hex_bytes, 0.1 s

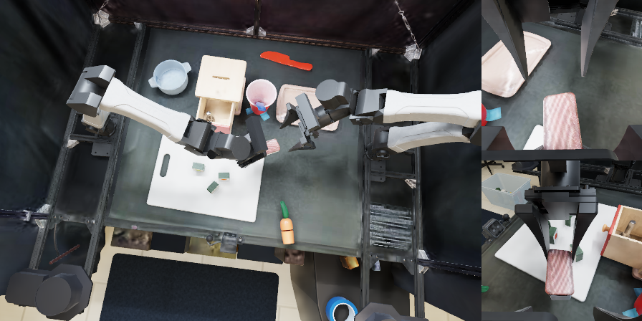R 148 817 263, -80 53 -27, -30 4 95, 74. L 54 847 229, 77 60 20, 26 -1 -97, 39. Camera 954, 1 97 23, 100 -1 0

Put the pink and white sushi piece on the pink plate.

8037FE8138008008000147FC8098007F5802803FDF
